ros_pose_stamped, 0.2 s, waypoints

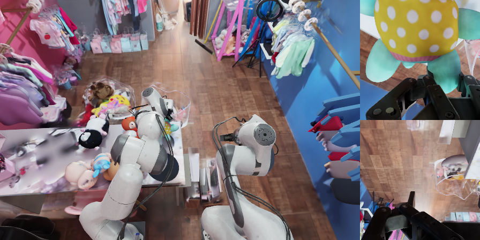R 345 -311 412, 48 0 -88, -1 100 0, 88. L 690 -8 107, 14 -30 -94, 83 55 -6, 33. Camera -136 -31 1270, 57 -3 -82, -6 -100 0
right_pose: {position: {x: 0.3452, y: -0.3110, z: 0.4116}, orientation: {x: -0.005, y: 0.969, z: -0.001, w: 0.249}}
right_gripper: {position: 0.0876}
left_pose: {position: {x: 0.6902, y: -0.0076, z: 0.1070}, orientation: {x: 0.461, y: 0.871, z: -0.102, w: 0.132}}
left_gripper: {position: 0.0327}

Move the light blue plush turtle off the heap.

left_pose: {position: {x: 0.6981, y: -0.0088, z: 0.0847}, orientation: {x: 0.466, y: 0.867, z: -0.108, w: 0.139}}
left_gripper: {position: 0.0000}
